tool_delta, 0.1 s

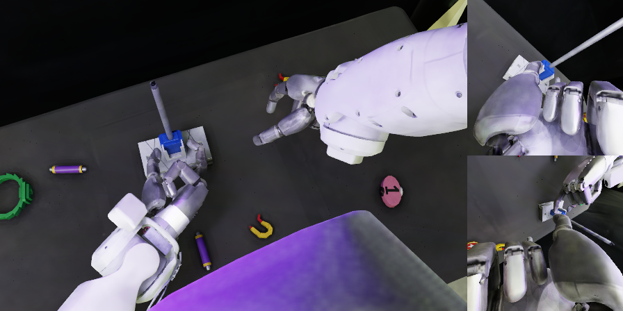R 63 642 314, -55 82 -17, -34 -41 -85, 72, tips -39 -54 204, -36 -137 202, -14 -76 99, 6 -79 90, 22 -88 79. L -108 694 297, -26 -3 97, 97 1 26, 49, tips -50 68 198, -46 126 199, -18 73 100, 1 74 93, 22 80 85. Camera 789, 0 93 38, 100 0 0

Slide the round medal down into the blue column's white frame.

R500500500500500500502t500500500i500501500 L508499487500500500503t500500500i500500500r500500500
